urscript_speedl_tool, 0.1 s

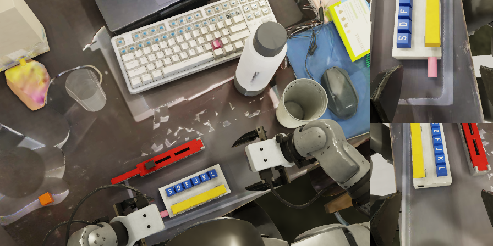R 115 899 99, -69 69 -21, -29 0 96, 80. L -55 935 -6, 62 75 23, 38 -3 -92, 80. Camera 984, 0 98 20, 100 0 0

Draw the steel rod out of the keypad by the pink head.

speedl(in_tool([-0.011, 0.000, 0.051, 0.09, 0.01, -0.08]), a=5) # right
rq_move(0) # right
speedl(in_tool([-0.003, 0.009, 0.002, 0.00, 0.00, 0.00]), a=5) # left
rq_move(0) # left
